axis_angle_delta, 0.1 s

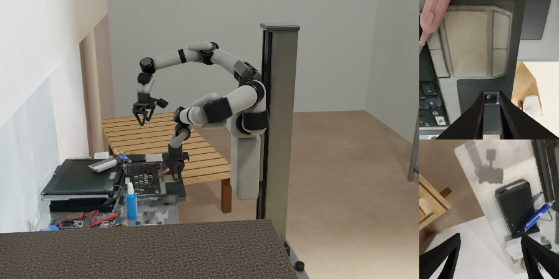R 428 -294 177, 0 0 -100, 42 91 0, 67. L 321 73 58, 0 0 -100, -100 -2 0, 16. Base. Camera 455 1825 855, -14 -93 -34, -99 15 0

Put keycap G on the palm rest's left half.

right position: 0.0 0.0 0.0; rotation: 0.27 -0.58 -0.76 0.1; gripper: 6.8
left position: 0.2 -0.2 -0.2; rotation: 0.01 -0.96 -0.28 0.5; gripper: 1.2
base: 0.0 0.0 0.0
